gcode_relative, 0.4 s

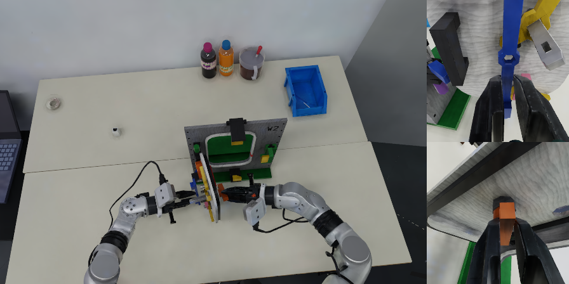R 327 -14 187, 20 93 -30, 60 13 79, 11. L 344 75 143, 20 -94 -26, -98 -21 0, 10. Camera 79 22 1017, 44 -2 -90, -8 -100 -2

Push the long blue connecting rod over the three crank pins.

T1 G91 G1 X0.0 Y0.0 Z0.0 A0.0 B0.0 C0.0 S0.0
T2 G91 G1 X2.1 Y-6.6 Z-1.4 A0.0 B0.0 C0.0 S0.0
